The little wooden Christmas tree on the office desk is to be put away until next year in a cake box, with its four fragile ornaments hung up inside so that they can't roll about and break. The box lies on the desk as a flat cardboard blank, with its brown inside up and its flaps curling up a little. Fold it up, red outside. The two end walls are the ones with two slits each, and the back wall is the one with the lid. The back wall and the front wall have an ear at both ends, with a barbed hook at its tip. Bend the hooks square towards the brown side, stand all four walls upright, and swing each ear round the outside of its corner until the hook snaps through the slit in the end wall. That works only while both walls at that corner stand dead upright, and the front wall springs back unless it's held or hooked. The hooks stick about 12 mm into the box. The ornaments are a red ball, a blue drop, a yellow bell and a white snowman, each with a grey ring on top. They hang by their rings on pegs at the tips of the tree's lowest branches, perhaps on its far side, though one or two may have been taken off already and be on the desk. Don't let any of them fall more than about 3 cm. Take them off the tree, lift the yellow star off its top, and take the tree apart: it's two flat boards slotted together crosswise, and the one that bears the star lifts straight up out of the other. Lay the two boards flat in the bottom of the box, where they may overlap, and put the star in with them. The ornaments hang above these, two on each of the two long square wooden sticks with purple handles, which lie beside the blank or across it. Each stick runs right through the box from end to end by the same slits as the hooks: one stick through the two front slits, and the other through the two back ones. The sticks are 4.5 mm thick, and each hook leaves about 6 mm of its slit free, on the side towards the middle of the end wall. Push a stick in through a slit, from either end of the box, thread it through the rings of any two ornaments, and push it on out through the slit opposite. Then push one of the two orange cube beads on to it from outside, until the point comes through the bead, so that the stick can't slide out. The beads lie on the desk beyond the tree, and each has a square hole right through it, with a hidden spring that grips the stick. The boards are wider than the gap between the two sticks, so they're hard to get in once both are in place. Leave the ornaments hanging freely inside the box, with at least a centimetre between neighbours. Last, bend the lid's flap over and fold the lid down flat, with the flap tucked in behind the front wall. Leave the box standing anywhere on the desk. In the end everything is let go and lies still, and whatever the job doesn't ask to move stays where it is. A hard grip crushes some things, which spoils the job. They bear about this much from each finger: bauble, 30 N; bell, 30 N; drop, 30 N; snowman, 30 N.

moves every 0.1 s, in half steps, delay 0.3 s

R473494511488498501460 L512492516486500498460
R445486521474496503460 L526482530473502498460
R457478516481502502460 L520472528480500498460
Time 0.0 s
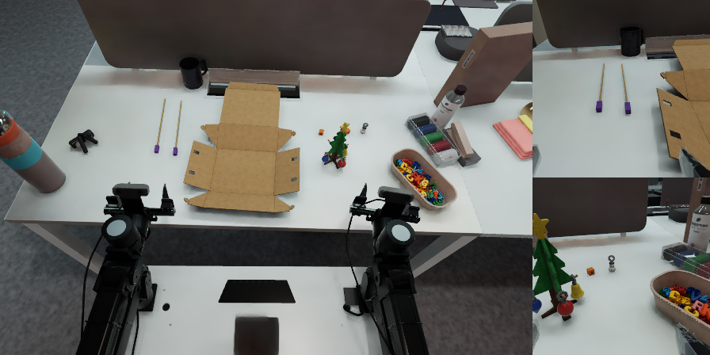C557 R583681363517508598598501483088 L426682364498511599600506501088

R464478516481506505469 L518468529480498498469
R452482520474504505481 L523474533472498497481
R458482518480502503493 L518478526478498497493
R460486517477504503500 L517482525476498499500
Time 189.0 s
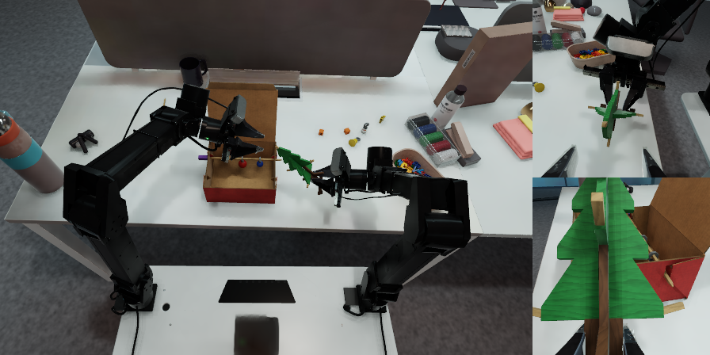C557 R536690376406525521521497598022 L502657379596526495497491400047

L512494506489456480500
L511494507489456480500
L508494507489456480500
L507494505488454479500
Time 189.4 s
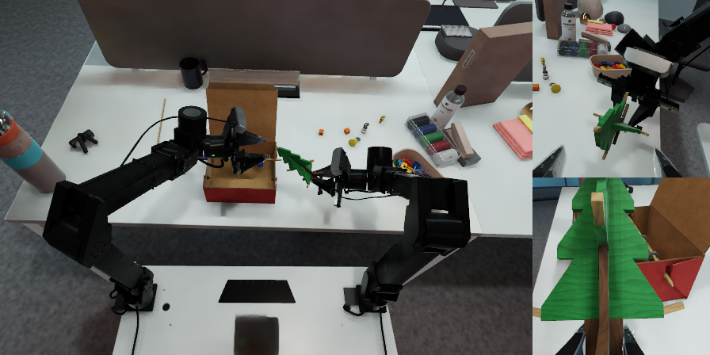C557 R536690376406525521521497598022 L505659377597517516518484403055

L507494505490454477500
L505494506490454477500
L502494506490454477500
L499494506490454477500
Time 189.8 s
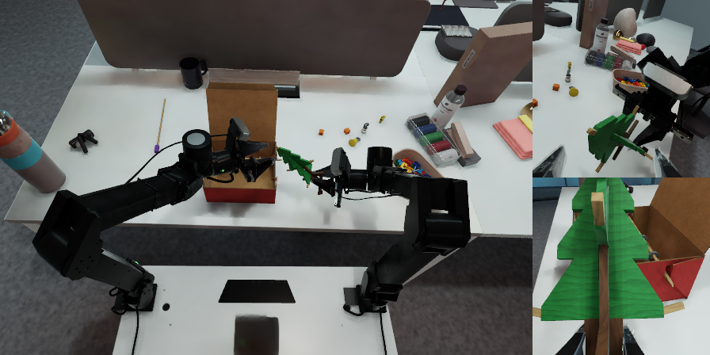C557 R536690376406525521521497598022 L508660375592510537539474412055

L499496506490454477500
L498498504490454477500
L498500504488454479500
L497502502488454479500
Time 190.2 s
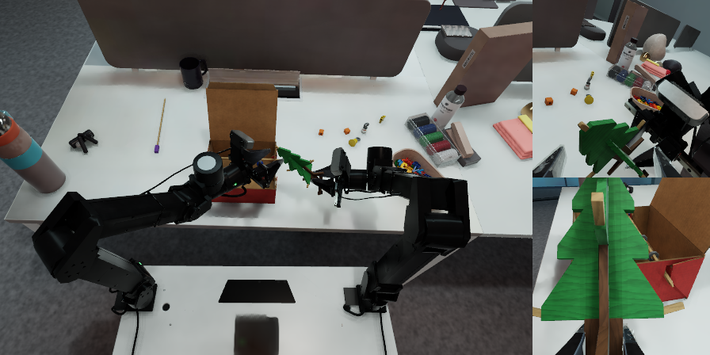C557 R536690376406525521521497598022 L511661374581504558555463425055

L497502502488454479500
L497500502490454477500
L496498501490454477500
L494500499490454477500
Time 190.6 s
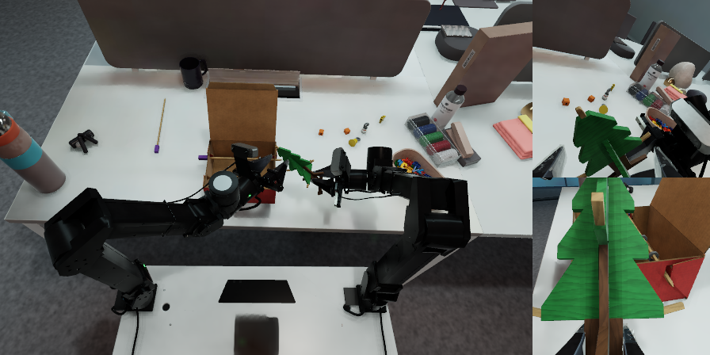C557 R536690376406525521521497598022 L513664372563502578569451446055

L494502499489454476500
L491500502492468483500
L490502500493472485500
L492504499492468486500
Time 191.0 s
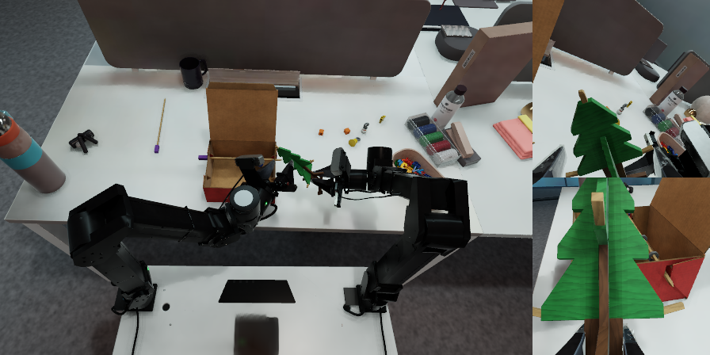C557 R536690376406525521521497598022 L515664371545502589573442465055

L495508497491470489500
L493508498490468487500
L495508497490466485500
L493510495493470488500
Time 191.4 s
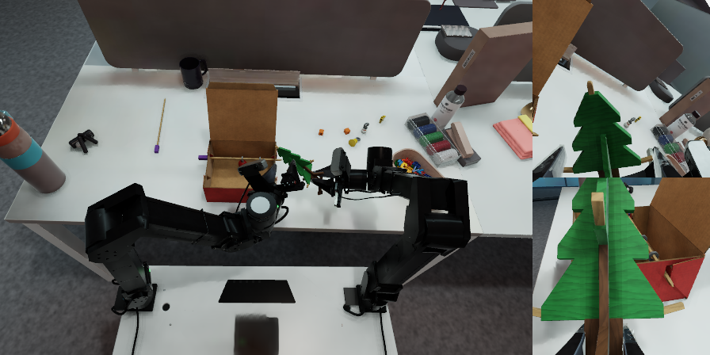C557 R536690376406525521521497598022 L516665370528503596572434481055

L489508499495480494500
L486504501498490497500
L488500501500494497500
L488498501502494499500
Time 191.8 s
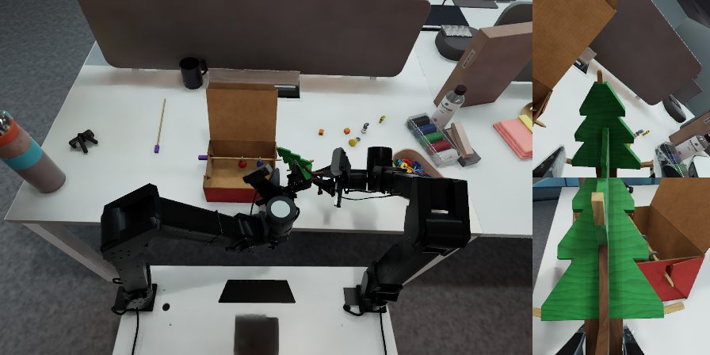C557 R536690376406525521521497598022 L517666369515506599570429494055

L488498501502494499500
L488500501
L493500501
L496498501
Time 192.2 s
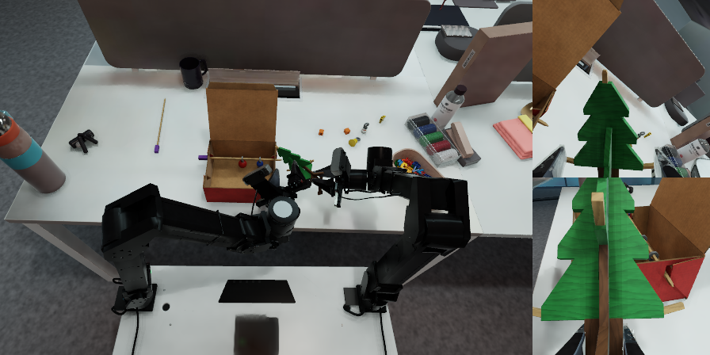C557 R536690376406525521521497598022 L517666369514506599569428495055

hold
hold
hold
L501502517503502500500
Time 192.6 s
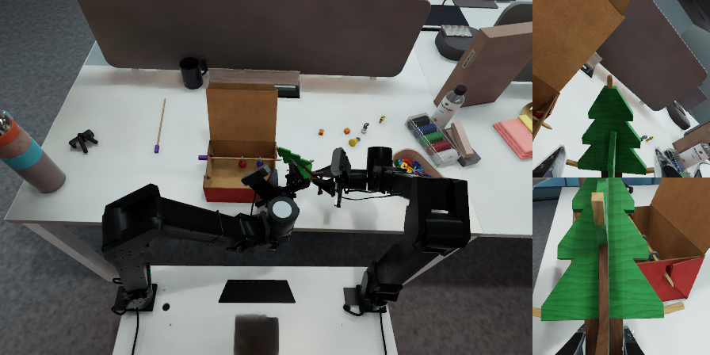C557 R536690376406525521521497598022 L516666370512506599569428496055

L503502533504504499500
L504502528
L507502522503506500500
L509502524506506501500
L508502527506506501500
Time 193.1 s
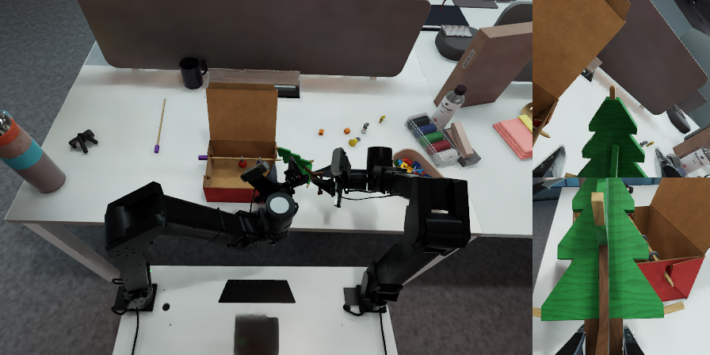C557 R536690376406525521521497598022 L515666374512504599569428495055

L507500515503506500500
L509500511
L507500512503504500500
L505502516
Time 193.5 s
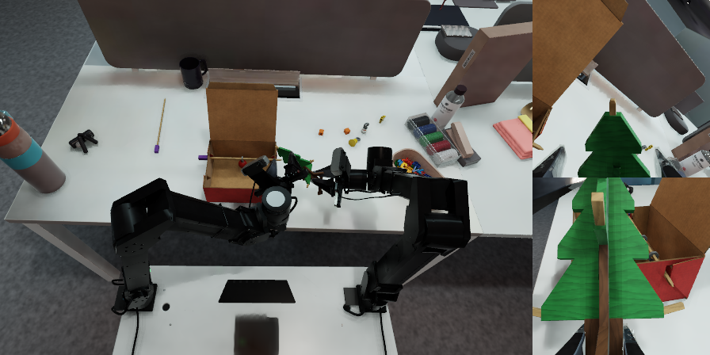C557 R536690376406525521521497598022 L516667378514502599569428492055

L507500515504504499500
L508498517504506499500
L508498514502506499500
L506498508
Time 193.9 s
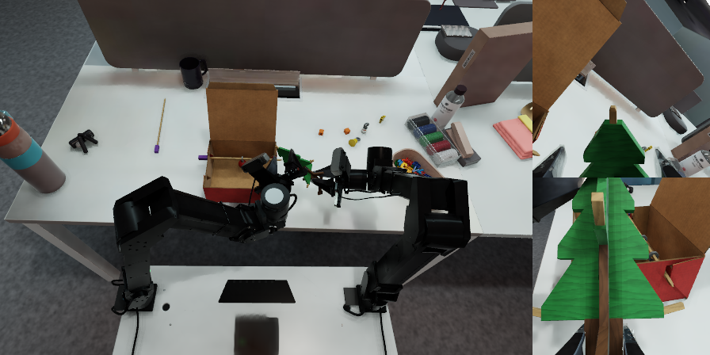C557 R536690376406525521521497598022 L516667380514501599569429491055

L506498501
L506500498500502500471
L504500499502502499471
L504498499502502499482
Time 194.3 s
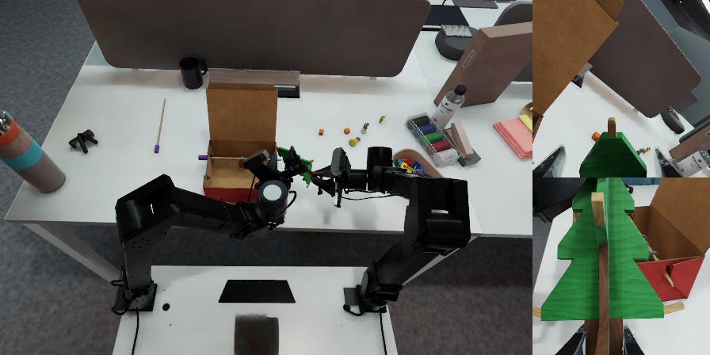C557 R536690376406525521521497598022 L516667382516500599569429489055

L503500500500502500490
L502500499500500500490
L502502499500500500490
hold
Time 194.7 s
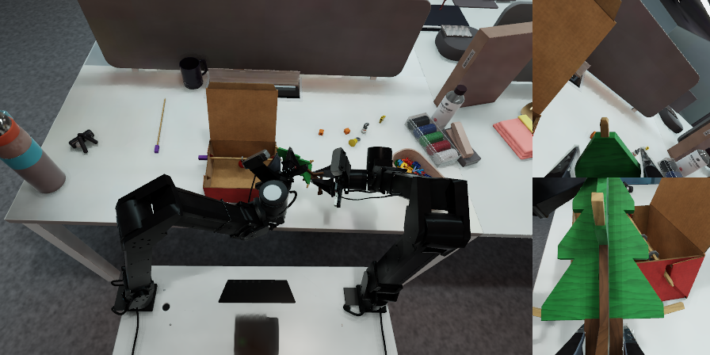C557 R536690376406525522522497598022 L517667382517499599569428488037

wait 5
L491490502
L482482504
L474474505
R502502503 L465468507
R504506505 L457464511500494497490
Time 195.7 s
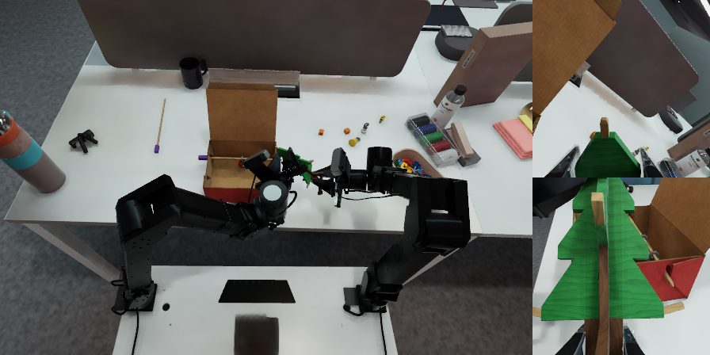C557 R536689376405524521521497598022 L517666382518500598569429487037

R505508503 L453462514502492496490
R501508502 L459466512500494497490
R500504500 L465474507
L467472506
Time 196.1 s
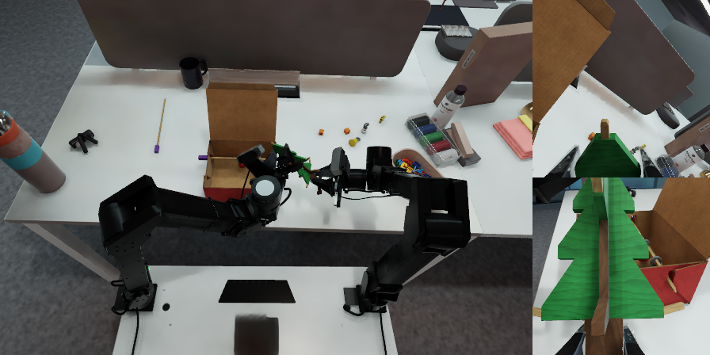C557 R536689376405524521521497598022 L512661383519499598568428486037

L467472506
L456462509
L446452509
L441444509
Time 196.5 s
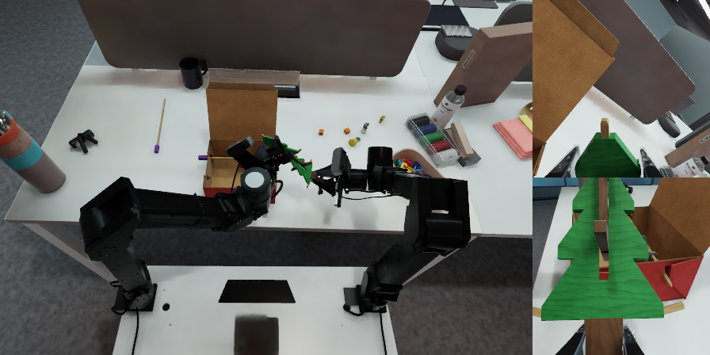C557 R536690376406525522522497598022 L507656384517500598569428488037

L439446510
L462468507
L485488504
hold
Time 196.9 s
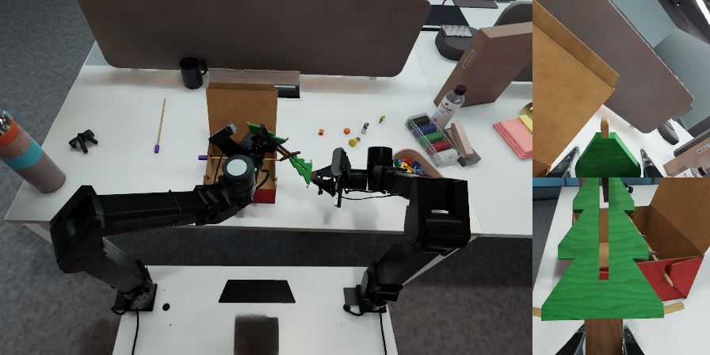C557 R536690376406525522522497598022 L496646386517499599568428488037

L497496502
L496496501
L497496500
L497496500
